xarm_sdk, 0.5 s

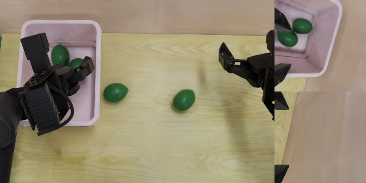R 477 -228 190, 79 12 -60, 16 -99 1, 108. L 445 204 136, 59 -11 -80, 11 -97 22, 73. Camera 178 50 971, 22 -1 -98, -4 -100 0
right.set_servo_cartesian([476.9, -228.5, 189.8, 178.9, -52.8, 10.1])
right.set_gripper_position(850)
left.set_servo_cartesian([445.1, 203.6, 135.6, 164.7, -33.8, 15.4])
left.set_gripper_position(571)

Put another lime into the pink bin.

left.set_servo_cartesian([416.9, 129.3, 181.9, 164.9, -42.9, 4.2])
left.set_gripper_position(580)
